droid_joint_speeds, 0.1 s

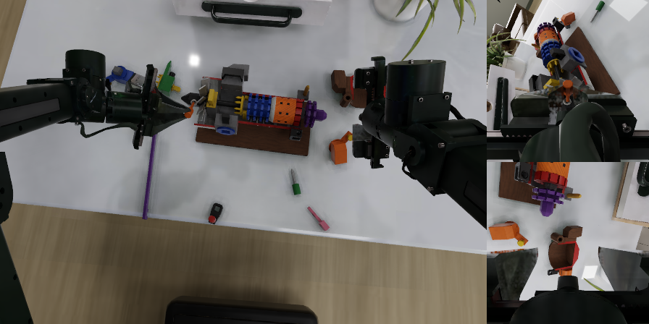R joints 11 109 65 -10 2 90, 460 -168 211, 55 11 -83, 82 14 56, 69. L joints 5 141 84 -16 60 -48, 456 148 136, 19 -85 -49, -60 29 -74, 13. Camera 207 12 773, 24 2 -97, 7 -100 0

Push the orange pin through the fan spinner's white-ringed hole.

[0.00, 0.00, 0.00, 0.00, 0.00, 0.00, 0.17, -0.01, 0.12, 0.15, -0.02, 0.02, -0.01, 1.00]
